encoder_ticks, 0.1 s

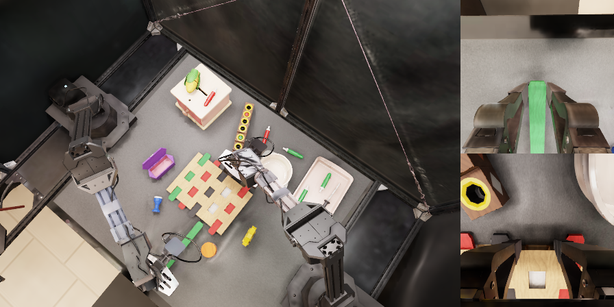R joints -20 30 3 5 57 68, 136 -38 17, -9 1 -100, -1 -100 -1, 37. L joints -27 49 -35 1 77 -115, -249 -33 30, 0 0 -100, 1 100 0, 21. Camera -63 -174 1107, 22 18 -96, 61 -79 -1
1822,2390,2084,2105,2698,2819,37,1746,2602,1648,2056,2926,741,21

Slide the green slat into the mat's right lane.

1822,2390,2084,2105,2698,2819,37,1745,2606,1656,2055,2914,740,0
